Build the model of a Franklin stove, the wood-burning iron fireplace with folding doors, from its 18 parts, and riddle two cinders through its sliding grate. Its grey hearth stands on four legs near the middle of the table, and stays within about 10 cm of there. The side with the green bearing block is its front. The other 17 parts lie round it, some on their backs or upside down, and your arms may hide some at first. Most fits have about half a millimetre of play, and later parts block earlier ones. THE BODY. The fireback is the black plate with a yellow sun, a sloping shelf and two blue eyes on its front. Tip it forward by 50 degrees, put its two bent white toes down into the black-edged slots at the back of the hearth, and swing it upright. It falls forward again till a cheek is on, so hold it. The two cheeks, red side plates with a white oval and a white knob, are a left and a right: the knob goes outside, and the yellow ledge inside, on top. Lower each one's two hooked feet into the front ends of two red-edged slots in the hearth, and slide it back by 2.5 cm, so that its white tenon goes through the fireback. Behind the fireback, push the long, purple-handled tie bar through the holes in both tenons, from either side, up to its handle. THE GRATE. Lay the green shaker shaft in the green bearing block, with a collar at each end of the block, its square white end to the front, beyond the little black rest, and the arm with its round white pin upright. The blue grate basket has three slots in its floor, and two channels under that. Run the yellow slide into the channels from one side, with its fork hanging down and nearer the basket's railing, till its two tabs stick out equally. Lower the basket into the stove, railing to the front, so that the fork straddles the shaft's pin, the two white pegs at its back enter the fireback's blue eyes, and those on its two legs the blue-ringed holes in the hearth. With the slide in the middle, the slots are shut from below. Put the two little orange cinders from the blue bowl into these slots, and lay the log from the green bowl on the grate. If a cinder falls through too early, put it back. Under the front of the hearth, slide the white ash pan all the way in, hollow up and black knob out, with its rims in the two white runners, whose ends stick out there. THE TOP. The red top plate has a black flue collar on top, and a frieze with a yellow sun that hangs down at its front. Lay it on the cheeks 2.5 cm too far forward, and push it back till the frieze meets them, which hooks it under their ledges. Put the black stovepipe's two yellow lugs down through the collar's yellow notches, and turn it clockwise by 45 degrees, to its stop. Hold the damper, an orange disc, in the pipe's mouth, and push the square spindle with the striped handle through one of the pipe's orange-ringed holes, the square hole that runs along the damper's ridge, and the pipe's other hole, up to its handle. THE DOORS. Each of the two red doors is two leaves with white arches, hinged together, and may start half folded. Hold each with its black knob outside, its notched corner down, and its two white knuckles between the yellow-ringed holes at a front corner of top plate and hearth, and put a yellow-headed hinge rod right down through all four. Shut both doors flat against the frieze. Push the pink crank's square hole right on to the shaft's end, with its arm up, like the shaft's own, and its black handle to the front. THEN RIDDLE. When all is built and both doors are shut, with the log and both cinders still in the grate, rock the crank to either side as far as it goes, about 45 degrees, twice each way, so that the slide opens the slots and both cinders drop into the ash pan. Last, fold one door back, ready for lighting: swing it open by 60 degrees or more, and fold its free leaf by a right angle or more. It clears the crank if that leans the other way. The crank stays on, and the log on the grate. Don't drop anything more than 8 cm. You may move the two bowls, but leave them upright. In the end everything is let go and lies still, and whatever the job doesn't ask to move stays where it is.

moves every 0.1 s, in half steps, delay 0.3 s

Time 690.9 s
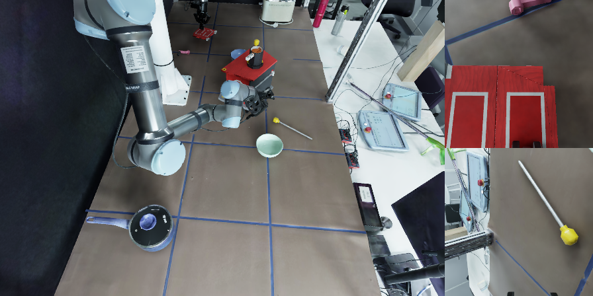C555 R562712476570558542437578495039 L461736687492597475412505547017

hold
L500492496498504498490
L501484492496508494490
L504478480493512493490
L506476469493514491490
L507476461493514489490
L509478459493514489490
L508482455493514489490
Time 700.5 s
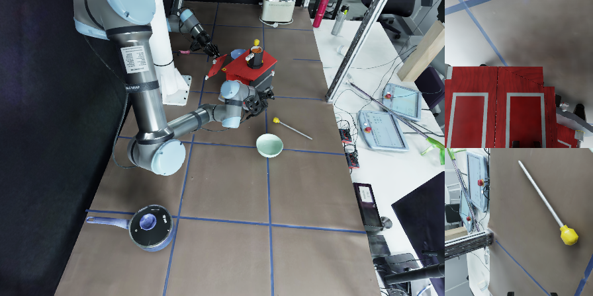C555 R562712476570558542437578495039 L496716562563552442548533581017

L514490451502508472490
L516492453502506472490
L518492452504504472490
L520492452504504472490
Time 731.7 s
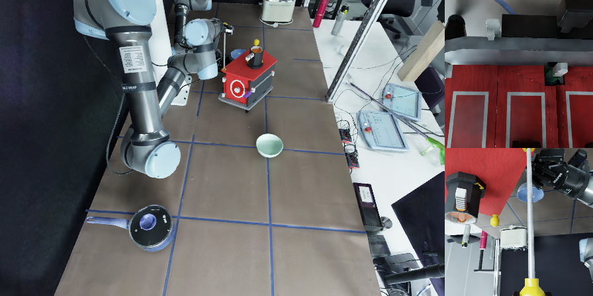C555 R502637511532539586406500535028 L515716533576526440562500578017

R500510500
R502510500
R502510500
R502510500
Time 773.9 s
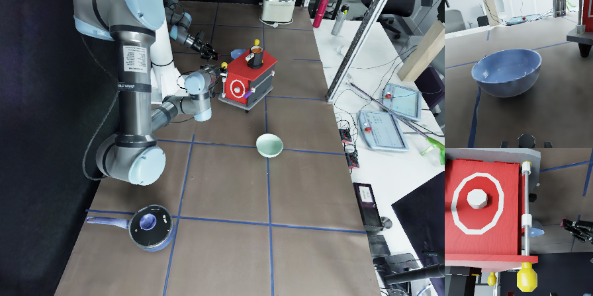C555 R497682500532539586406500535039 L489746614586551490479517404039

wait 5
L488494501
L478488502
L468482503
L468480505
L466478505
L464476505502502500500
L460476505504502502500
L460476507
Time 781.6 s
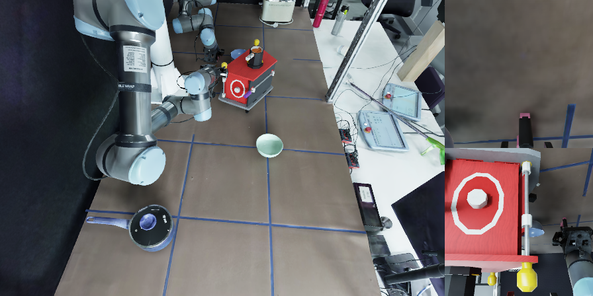C555 R497682500532539586406500535039 L489740610513578561402501521039

L504528522
L501520516
L501512510
L499508506500500500462
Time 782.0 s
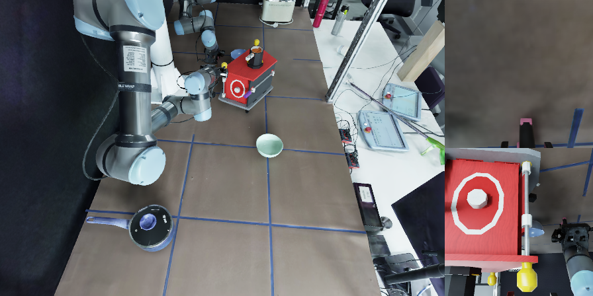C555 R497682500532539586406500535039 L490744613513578561402501520039

L498504504500500500462
L498502502500500500462
hold
L498502500500500500476
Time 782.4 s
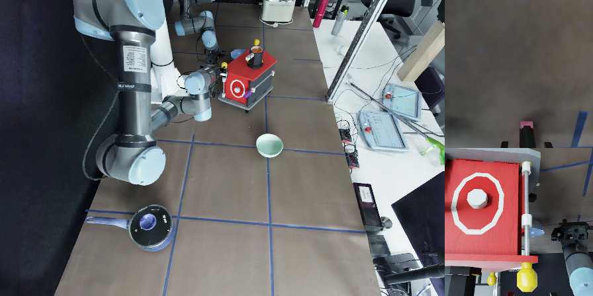C555 R497682500532539586406500535039 L490746615513578561402501520039

L498502500498500500483
L498502500498500500483
L498502500498500500483
hold
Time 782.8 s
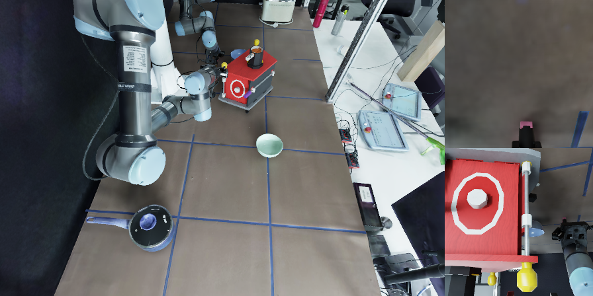C555 R497682500532539586406500535039 L490747615513578561402501520017

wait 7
L500492500
L500484500
L500472500
L500462500
L500454500
L500450498
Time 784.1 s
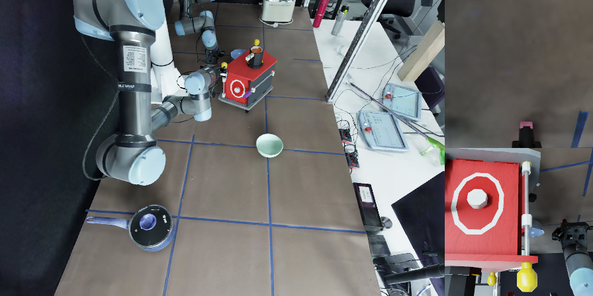C555 R497682500532539586406500535039 L490746615513579560402501520017

L500448498
L500448498
L500448498
L500454498
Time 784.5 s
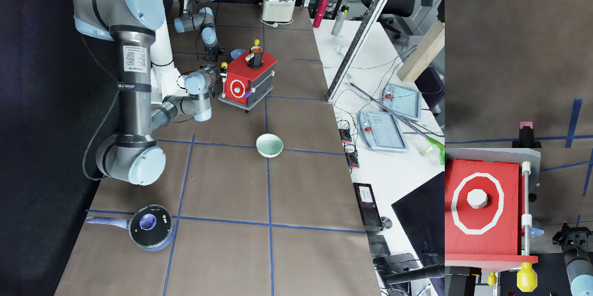C555 R497682500532539586406500535039 L490741615513579560402501520017

L502462498
L502472498
L502482496
L500488496
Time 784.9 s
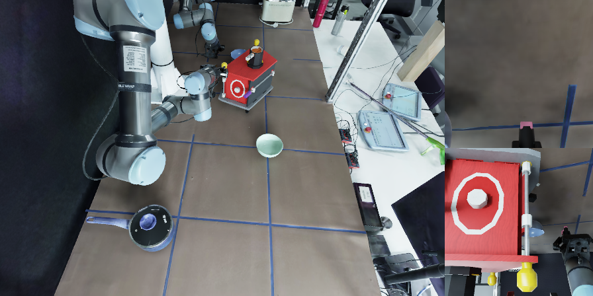C555 R497682500532539586406500535039 L490736615513579560402501520017

L500492496
L500494498
L500496498
hold
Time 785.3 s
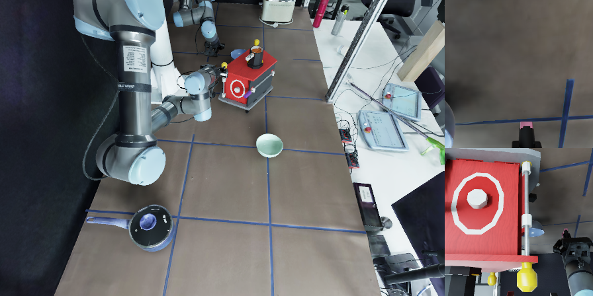C555 R497682500532539586406500535039 L490734615513579560402501520017

hold
hold
hold
hold
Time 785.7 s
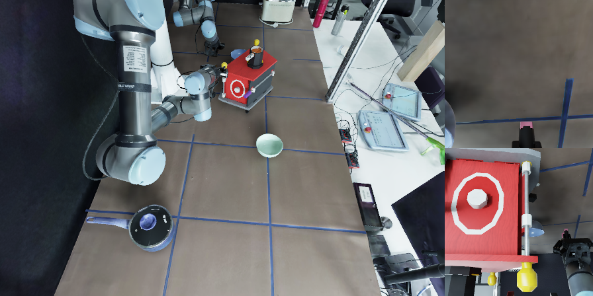C555 R497682500532539586406500535039 L490733615513579560402501520017

hold
L502492496492496497490
L501484494481492494490
L503476486467486489490
L503470482459480487490
L504466476451476486490
L504464472447474484490
L505464467445472485490
L505464465443472485490
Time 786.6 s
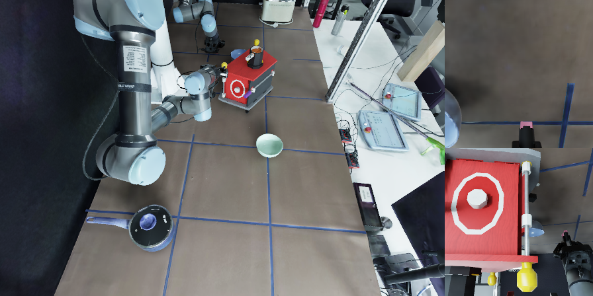C555 R497682500532539586406500535039 L490730613513585551401507515017

L505464463443472485490
L505464463443470485490
L507466461443470485490
L507466461443470487490
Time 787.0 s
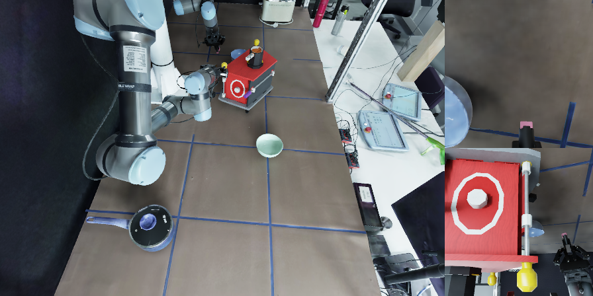C555 R497682500532539586406500535039 L491726610514594532401515501017

L507466461443468487490
L509466461443468487490
L509466461445468487490
L509466461445468487490
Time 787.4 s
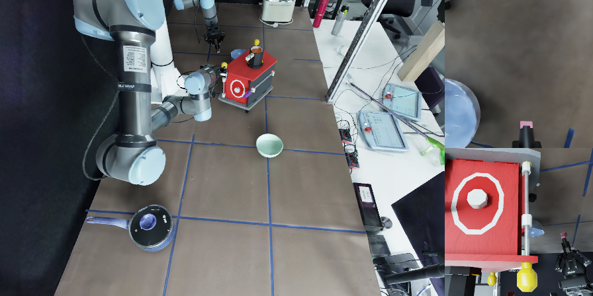C555 R497682500532539586406500535039 L491723606517598514403519487017

L507468461447468486490
L507468461449470486490
L507468461451470486490
L509470461453470486490
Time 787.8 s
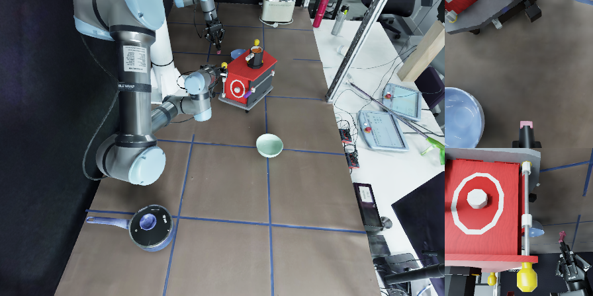C555 R497682500532539586406500535039 L493718600523597491407519467017

L509472461457470486490
L511474461459472485490
L511476461463472485490
L511478461465474485490
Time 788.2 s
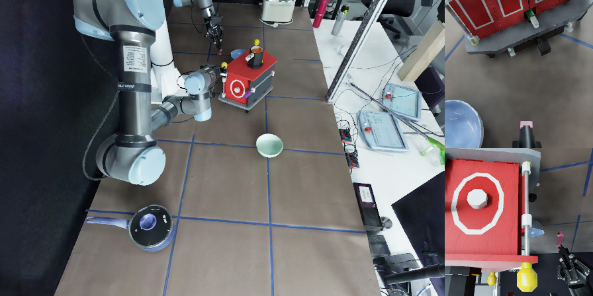C555 R497682500532539586406500535039 L494714595532591474414516452017

L511484459469478485490
L510488457473480484490
L510490457477482484490
L510492455479484486490
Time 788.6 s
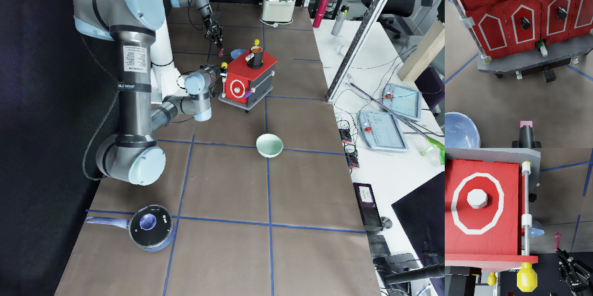C555 R497682500532539586406500535039 L495711590540585465420513441017

L510498453483488485490
L510504453485492485490
L508510453489494487490
L508514455489496487490
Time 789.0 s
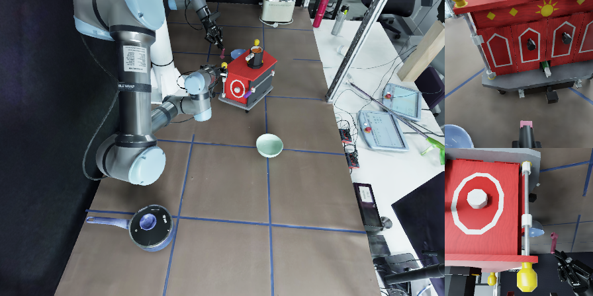C555 R497682500532539586406500535039 L497709585549577459427511433017

L506518455491496489490
L505522457491498489490
L503524458491498489490
L503526458491498491490
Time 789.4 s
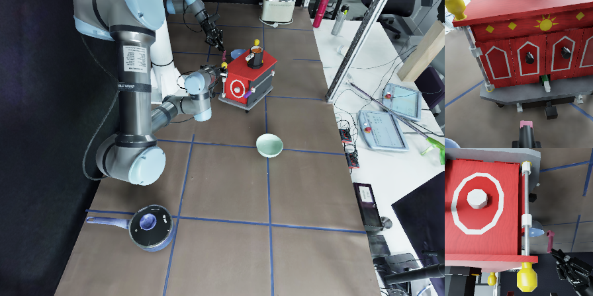C555 R497682500532539586406500535039 L499710579555571456429512430017

L503528458489500491490
L503528458489500491490
L503528458489500491490
L501528460491500491490
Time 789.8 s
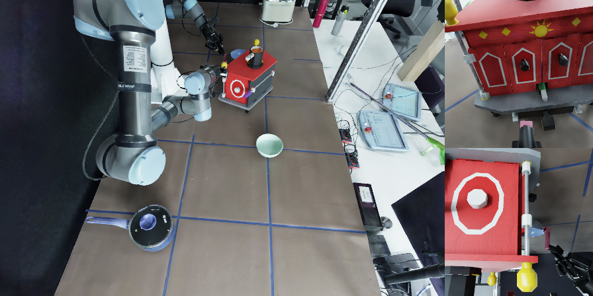C555 R497682500532539586406500535039 L499712574558567454431512429017

L501528460489498491490
L503528458489498493490
L503528458487496493490
L503528458487496493490
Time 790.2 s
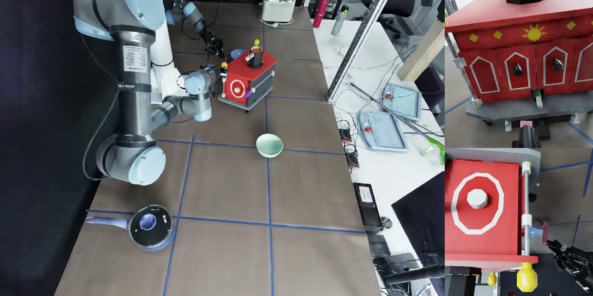C555 R497682500532539586406500535039 L500715569561563452431512428017

L503526460487496493490
L503524462487496493490
L502520470490498495490
L504518472490498495490
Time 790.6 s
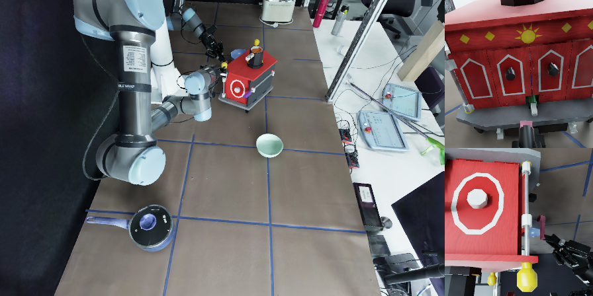C555 R497682500532539586406500535039 L501718564564558449432510427017

L504516474490498495490
L506516473490496497490
L504512480492496497490
L506510481494496497490
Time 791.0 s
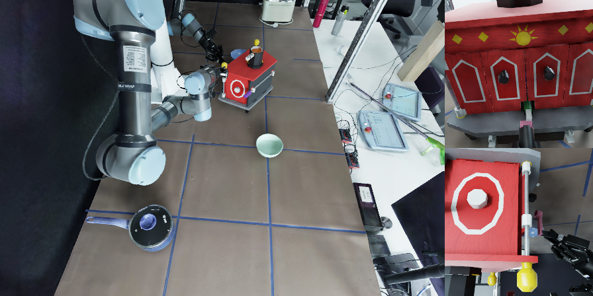C555 R497682500532539586406500535039 L501720560566554447434508426017

L507508483494496497490
L509508485494498499490
L509506485494498499490
L509506487494498499490
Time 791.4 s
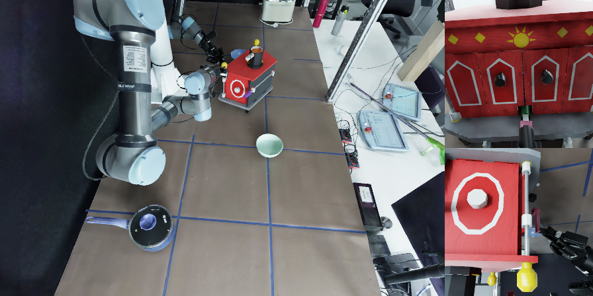C555 R497682500532539586406500535039 L502722557567551446435507424017

L511504489
L509504489
L509504491
L509502493
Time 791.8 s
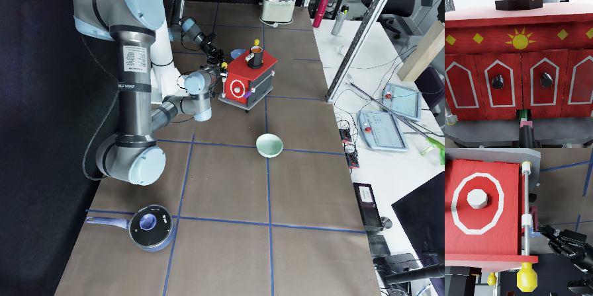C555 R497682500532539586406500535039 L503722555568549446436505424017

L509502493
L507502493
L508502495
L508504495
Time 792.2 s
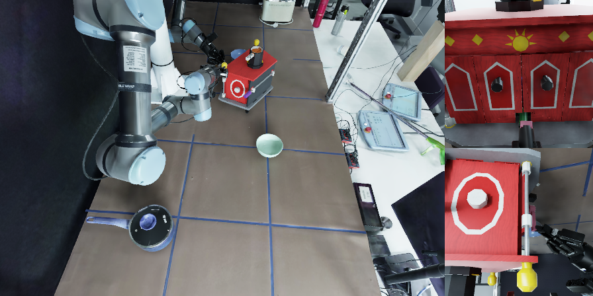C555 R497682500532539586406500535039 L504722554569548446436505423017

L508504495
L506504496
L506504496
L506504496
